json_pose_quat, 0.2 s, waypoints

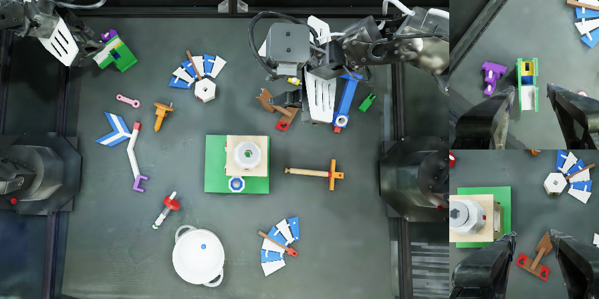R 151 -77 227, -3 59 -81, 100 0 -3, 34. L 286 288 138, 30 -39 -87, -77 -64 2, 34. Camera 2 -4 694, 9 2 -100, 1 -100 -2
{"right": {"position": [0.151, -0.077, 0.227], "rotation": [0.232, -0.675, -0.669, -0.209], "gripper": 0.034}, "left": {"position": [0.286, 0.288, 0.138], "rotation": [0.119, 0.876, -0.410, 0.227], "gripper": 0.034}}

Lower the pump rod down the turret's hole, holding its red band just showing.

{"right": {"position": [0.098, -0.107, 0.184], "rotation": [0.200, -0.696, -0.677, -0.133], "gripper": 0.033}, "left": {"rotation": [0.119, 0.876, -0.410, 0.226]}}
